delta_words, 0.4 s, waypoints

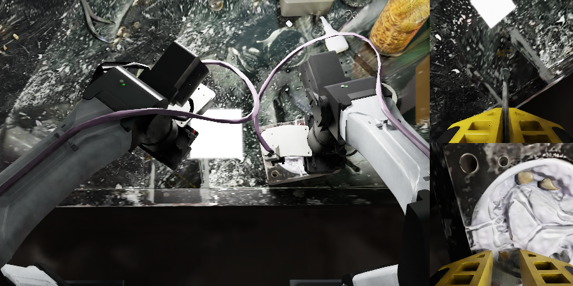R 181 800 244, 0 100 0, -6 0 100, 22. L -69 721 242, 10 98 14, 80 0 -60, 5. Camera 861, 0 95 32, 100 0 0

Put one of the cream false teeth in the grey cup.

R down 2 tipaway 0 close 10 L right 0 tipaway 0 close 5
